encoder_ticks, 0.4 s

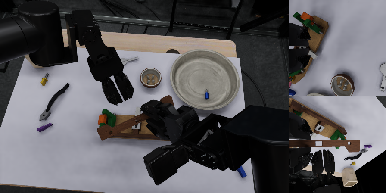R joints -111 -45 112 -150 -40 51 2, 357 27 186, 41 57 -71, 65 37 67, 17. L joints -106 37 -121 -82 -155 28 68, 430 109 126, -27 -27 -92, 48 -87 11, 5. Camera 155 21 759, 41 3 -91, 7 -100 0
780,1531,3319,338,1590,2632,2075,17,847,2471,675,1111,280,2364,2816,5

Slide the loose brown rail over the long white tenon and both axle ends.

746,1465,3447,353,1782,2515,2088,0,847,2471,675,1111,280,2364,2816,5
